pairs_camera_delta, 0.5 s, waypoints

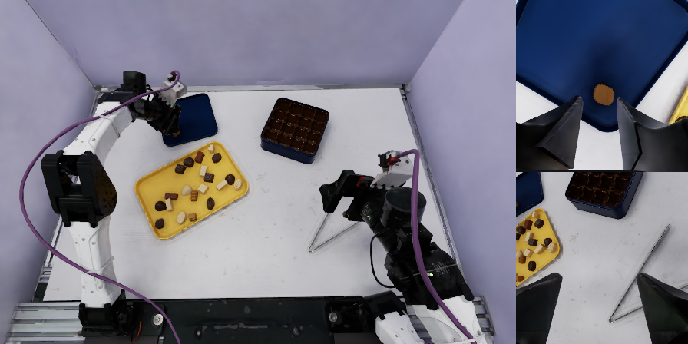R 191 41 630, -21 -57 79, 94 12 33, 86. L -280 -154 914, 38 -8 92, 76 59 -27, 38. Camera 803, -1 -44 -90

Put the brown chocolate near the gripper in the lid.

R: position x=+0 y=+0 z=+0 | L: position x=+68 y=+121 z=-114 rotation rx=-0.2 ry=-11.5 rz=-23.5 grip=+1
